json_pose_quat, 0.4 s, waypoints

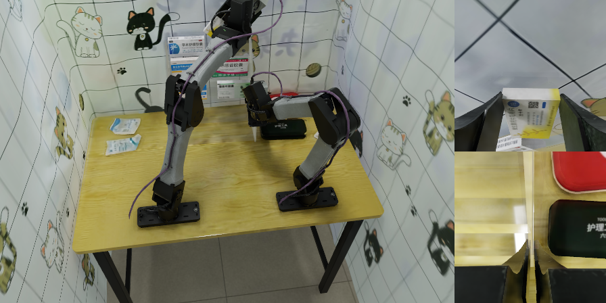R 318 -108 87, 76 -3 -65, -3 -100 1, 4. L 504 -38 423, 100 -8 -6, -9 -76 -65, 61. Camera -692 134 1069, 66 -9 -74, -13 -99 0
{"right": {"position": [0.318, -0.108, 0.087], "rotation": [0.010, 0.908, -0.009, 0.420], "gripper": 0.004}, "left": {"position": [0.504, -0.038, 0.423], "rotation": [0.213, -0.672, 0.277, -0.653], "gripper": 0.061}}

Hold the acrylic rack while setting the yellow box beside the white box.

{"right": {"position": [0.318, -0.109, 0.087], "rotation": [0.010, 0.907, -0.009, 0.421], "gripper": 0.000}, "left": {"position": [0.501, -0.044, 0.418], "rotation": [0.207, -0.668, 0.264, -0.664], "gripper": 0.054}}
